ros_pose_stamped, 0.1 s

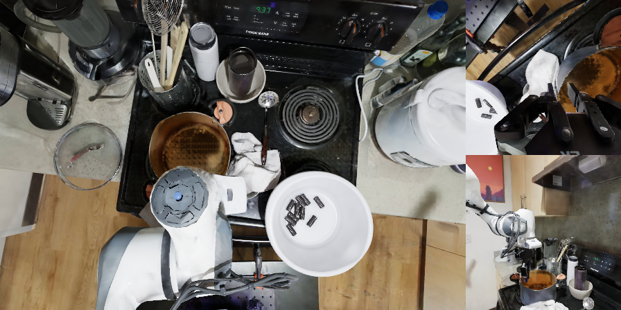R 420 24 193, -4 -2 -100, 71 71 -4, 27. Camera 446 -33 861, 11 -1 -99, -3 -100 1
pose: {position: {x: 0.4202, y: 0.0236, z: 0.1935}, orientation: {x: -0.384, y: -0.923, z: 0.016, w: 0.014}}
gripper: {position: 0.0272}

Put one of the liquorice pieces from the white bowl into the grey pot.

pose: {position: {x: 0.4124, y: -0.0135, z: 0.1945}, orientation: {x: -0.376, y: -0.927, z: 0.001, w: 0.001}}
gripper: {position: 0.0269}
